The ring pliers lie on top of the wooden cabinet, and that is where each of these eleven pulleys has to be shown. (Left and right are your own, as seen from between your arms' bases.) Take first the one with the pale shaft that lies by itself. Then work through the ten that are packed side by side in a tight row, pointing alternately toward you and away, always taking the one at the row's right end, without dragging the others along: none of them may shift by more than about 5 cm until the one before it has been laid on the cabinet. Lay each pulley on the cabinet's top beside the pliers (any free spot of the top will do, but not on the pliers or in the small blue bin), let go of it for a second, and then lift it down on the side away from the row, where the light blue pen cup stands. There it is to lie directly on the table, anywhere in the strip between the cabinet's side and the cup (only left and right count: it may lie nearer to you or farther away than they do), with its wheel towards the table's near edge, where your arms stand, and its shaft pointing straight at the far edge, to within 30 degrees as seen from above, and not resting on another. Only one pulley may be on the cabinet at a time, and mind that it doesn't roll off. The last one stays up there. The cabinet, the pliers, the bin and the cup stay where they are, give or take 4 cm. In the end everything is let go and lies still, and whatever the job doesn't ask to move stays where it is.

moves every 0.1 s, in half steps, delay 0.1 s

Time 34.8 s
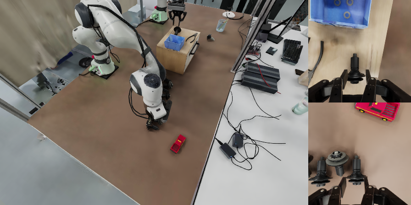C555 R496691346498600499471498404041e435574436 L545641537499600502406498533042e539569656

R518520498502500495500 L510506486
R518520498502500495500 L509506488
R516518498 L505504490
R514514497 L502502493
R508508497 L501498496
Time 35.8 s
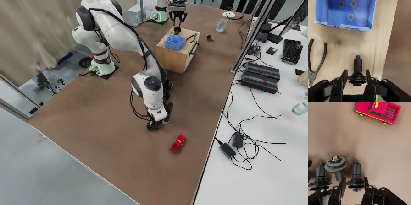C555 R498694345500600499470500405041e436577434 L547642535500600500405500532042e540570655

R498498505
R497498503
R497498503
R497498503
R497498503
R497498503
R497498503
R497498503
R497498503
R497498503
R497498503
R497498503
R497498503
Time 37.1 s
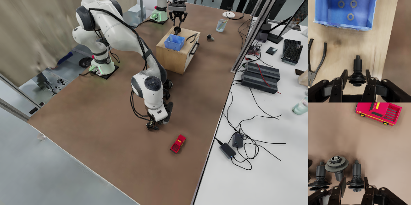C555 R498694345500600500471500404041e436577434 L547642535500600500405500532042e540570655

R498520501 L503520503498502501500
R499540496499500498500 L508538504496504501500
R501564496 L508562504
R503582490 L505578502
R505582490 L503576503
R507576489 L501566502
R509558488 L503550501
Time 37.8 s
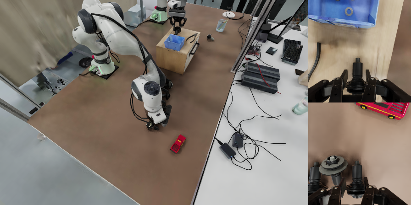C555 R497704346500600500471500404041e437580432 L547654536499600501405499533042e541571655

R511544488 L504538501
R512534487 L504528501
R514528486 L506522500
R511524490 L506516504497502499500
R508520493500500500500 L507514508499502498500
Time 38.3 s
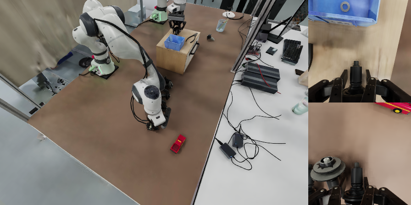C555 R497709346500600500470500404041e438582431 L547658536499600501406499533042e541571655

R510518492 L506512506
R510516492 L506510506
R510514492500500500460 L506508504497502499460
R510514492500500500460 L506508504497502499460
R510514492500500500461 L506506504497502499461
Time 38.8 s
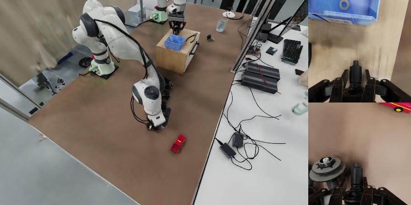C555 R496710347500600500470500404030e438583431 L547659536500600501406499533030e541571655

R510514492500500500470 L506506504497502499471
R510514492500500500471 L506506504497502499474
R508514493500500500472 L506506504497502499474
R507514495500500500474 L506506504500502500474
R507514495500500500474 L506506504
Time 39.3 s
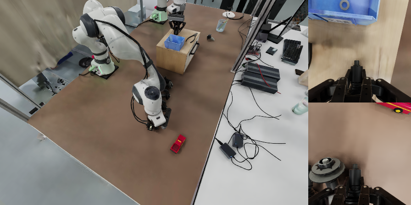C555 R497710346500600500471500404026e438583431 L547659536500600500406500534026e541571655

R507514495500500500474 L506506504
R507514495 L506506504
R507514495 L506506504
R507514495 L506506504
R507514495 L506506504
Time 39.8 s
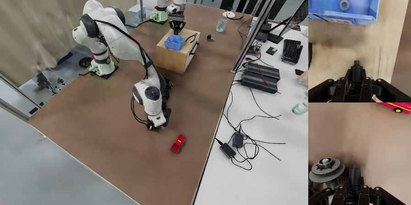C555 R497710346499600501471501404026e438583431 L547659536500600500406500534026e541570655

R507492495 L506494504
R507470495 L506482504
R508424497 L511462507500500500490
R506378500 L513442508500498500490
R507340527 L529424515500492500490
R511316555 L538412525503488501490
R518320598 L559416536503480501490
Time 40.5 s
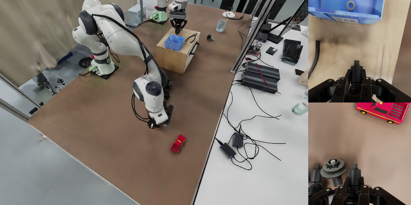C555 R501694346501600501472501404026e436577435 L551653537501600499405501532026e542569657

R519336633 L573424544503474503490
R519362661498504505490 L586444550502466506490
R515382675498504505490 L592462557502460506490
R509398681496504506490 L593482560502456506490
R504406681496506506490 L592494561502452506490
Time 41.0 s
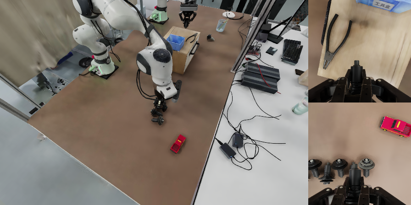C555 R512670370503600502473503404026e432562449 L571646545502600500401502514026e546564663

R503412681496506506490 L588506558502450506490
R504416679496506506490 L586514552499448504490
R505420676494506506490 L582522547497448503490
R506424674494506506490 L582526545497446503490
R507428671493508505490 L581530543495444504490
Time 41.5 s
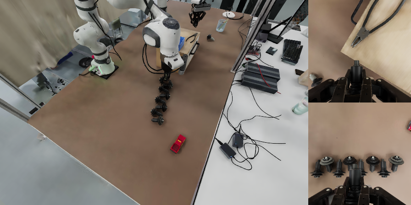C555 R521657404502600503473503404026e426552464 L592652557502600502401502484026e551563667

R509432669493508505490 L580532542495444504490
R510436666493508505490 L580534540495444504490
R511440664492506503490 L578538536497444503490
R515442662492506503490 L579542532497444503490
R516446660492508503490 L579548525495444504490
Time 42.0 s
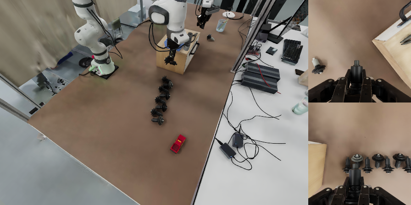C555 R530646437501600504472504404026e421547475 L611662568502600502412503453026e556564669

R518448659492508503490 L579554521495446504490
R520450658492508503490 L581558520495448504490
R526452656492508503490 L581562518495450504490
R530452653492508503490 L579564514494452502490
R536458651491508503490 L578568511494454502490
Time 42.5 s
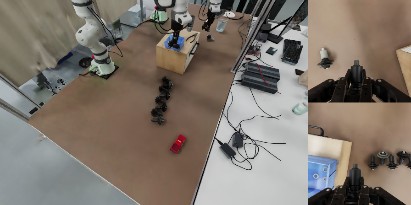C555 R538639472501600504472504404026e421547482 L628676577501600502430502428026e562568668

R542464650491508503490 L575572509494456502490
R549474650492508503490 L569578503496462501490
R554482653492508503490 L565580498496466501490
R558494651492508503490 L550578486496474501490
R560502653492508503490 L538574476494480502490
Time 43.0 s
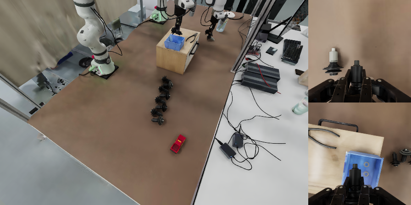C555 R545635505500600503471503404026e428549487 L641693585501600503447503415026e569575666

R561520650494508502490 L523564469494488502490
R562536646494508500490 L515554465494492502490
R554556617494508500490 L511540464496494501490
R547572592492506501490 L509530465496494501490
R536574549494506500490 L507522466496494499490
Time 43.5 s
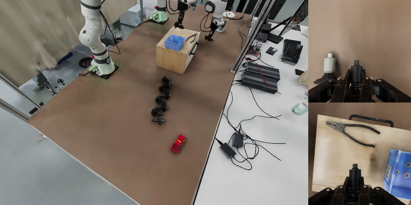C555 R553644533499600503471502404026e441557491 L643706585500600503450502414026e572582663

R531568521493506498490 L507518466496494499490
R523552500494508496490 L506512468496494499490
R518538491494508494490 L506510468496494501490
R511522490494506494490 L506506468496494501490
R506514487492506494490 L508502468496494501490
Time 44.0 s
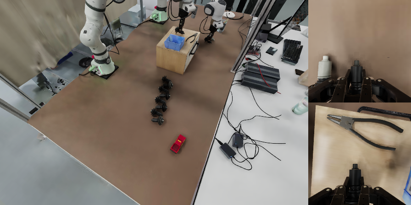C555 R556656538497600504470503405026e448563492 L643710585500600502450502414026e573585662

R504510486492506494490 L508500468496494499490
R502508487492506494490 L506500468496494499490
R502506487492506494490 L506500468496494499490
R502506487492504494490 L506500468496494499490
R502506487492504494490 L506500468496494501490
R502506487492504494490 L506500468496496501490
R502506487492504494490 L506500468496496501490
R502506487492504494490 L505500471
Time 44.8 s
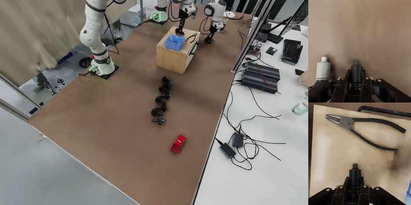C555 R557657538497600503470502405026e449563493 L644711584500600502451501413026e574586661

R502506487492504494490 L502500476
R502506487494504494490 L500500483
R502506487494504496490 L499498492
R502506487494504496490
R502506487494504496490
